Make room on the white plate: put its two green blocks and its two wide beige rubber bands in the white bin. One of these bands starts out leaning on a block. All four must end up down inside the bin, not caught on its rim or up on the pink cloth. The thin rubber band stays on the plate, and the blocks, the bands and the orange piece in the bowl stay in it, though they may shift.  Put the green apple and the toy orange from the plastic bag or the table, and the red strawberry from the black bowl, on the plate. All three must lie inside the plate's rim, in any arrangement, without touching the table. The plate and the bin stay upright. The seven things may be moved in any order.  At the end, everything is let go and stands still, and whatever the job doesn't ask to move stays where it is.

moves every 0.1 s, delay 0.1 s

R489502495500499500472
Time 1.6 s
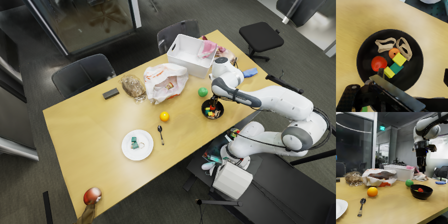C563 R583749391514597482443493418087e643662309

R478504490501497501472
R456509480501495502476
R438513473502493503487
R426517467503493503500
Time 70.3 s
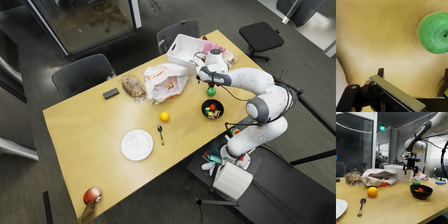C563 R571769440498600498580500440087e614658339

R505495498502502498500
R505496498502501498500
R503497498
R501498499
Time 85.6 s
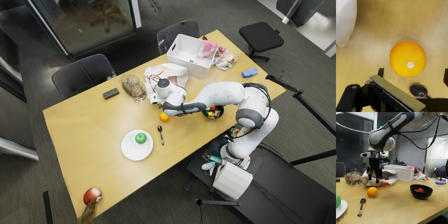C563 R495773386500600500575500433087e595662339

R498501500
R498501500
R498501500
R498501500
R498501500
R498501500
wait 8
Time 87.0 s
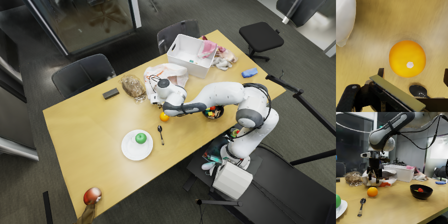C563 R495773386500600500575500434087e595662339

hold
R498509500
R499520500
R499534499
R501544499
R503544499
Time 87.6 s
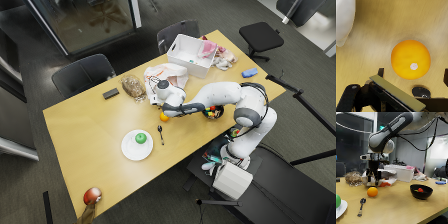C563 R494778386499600499575500434087e593663341

R504540500
R505530501
R505522502503500499500
R505516503503500499500
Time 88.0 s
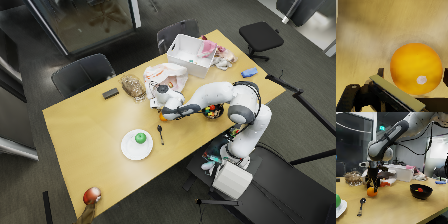C563 R493790385499600497575499434087e588666345

R506513503503500499500
R506509503503501499500
R507505502503501499500
R507503503503501499460
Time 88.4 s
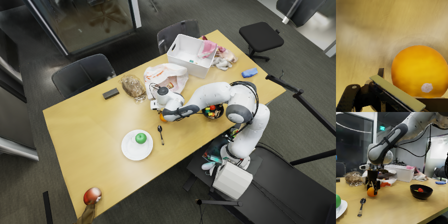C563 R493794385499600497575499434087e587667346

R507501503503500499460
R507501503503500499460
R507501502503500499460
R507502502503500499460
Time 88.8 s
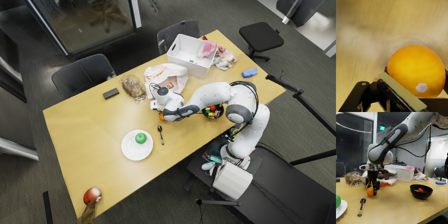C563 R493794386499600498575499434071e587667346

R507502500502500499460
R507501500501500499460
R506501499
R506501499
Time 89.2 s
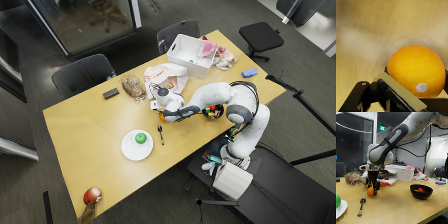C563 R493794386499600500575501434071e587667346

R505501498
R504501498
R502492498
R501483498
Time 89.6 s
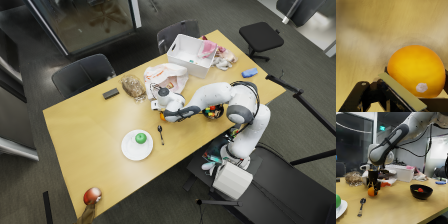C563 R494794386500600500575501434071e588666346

R500474498
R499465498
R499464498
R497467497
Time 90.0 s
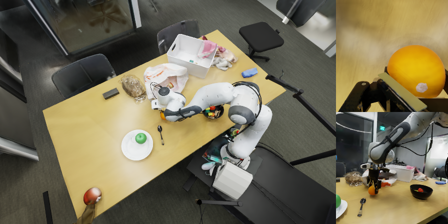C563 R495790387500600501575501433071e589665344

R496475496
R495483496
R494488495
R494490495497500500490
